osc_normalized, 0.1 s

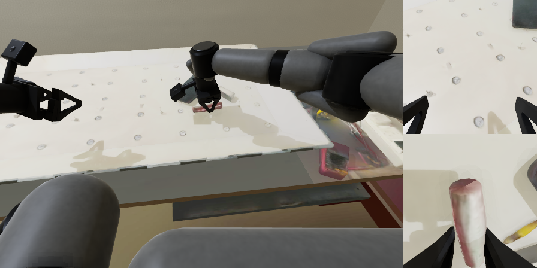R 587 34 134, 11 -15 -98, 97 21 8, 29. L 456 395 258, 76 -31 -57, -38 -92 0, 89. Base. Camera 63 60 544, 70 0 -72, 0 -100 0

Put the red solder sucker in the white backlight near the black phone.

[0.000, 0.000, 0.000, 0.000, 0.000, 0.000, 0.00, 0.000, 0.000, 0.000, 0.000, 0.000, 0.000, -0.98, 0.000, 0.000, 0.000]
